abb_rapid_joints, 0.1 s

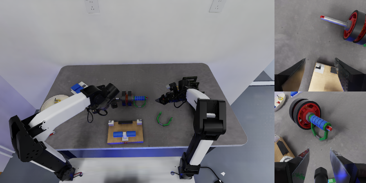R joints -3 102 66 -31 -51 -27, 390 -195 119, 30 75 -58, 63 -62 -47, 34. L joints -43 91 81 -64 -24 -58, 296 118 185, 45 11 -88, 30 -95 3, 53. Camera -126 -53 815, 64 -1 -76, -1 -100 0
T_ROB_R: MoveAbsJ [-2.7,101.6,66.4,-30.6,-51.1,-26.5], vmax, fine, tool0;
T_ROB_R: g_MoveTo 33.7;
T_ROB_L: MoveAbsJ [-43.0,90.7,81.1,-63.8,-24.1,-57.9], vmax, fine, tool0;
T_ROB_L: g_MoveTo 52.9;

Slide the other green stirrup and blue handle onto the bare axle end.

T_ROB_R: MoveAbsJ [-2.6,98.0,62.4,-26.1,-48.1,-16.7], vmax, fine, tool0;
T_ROB_R: g_MoveTo 33.6;
T_ROB_L: MoveAbsJ [-40.5,87.7,82.6,-71.4,-24.6,-50.5], vmax, fine, tool0;
T_ROB_L: g_MoveTo 53.6;
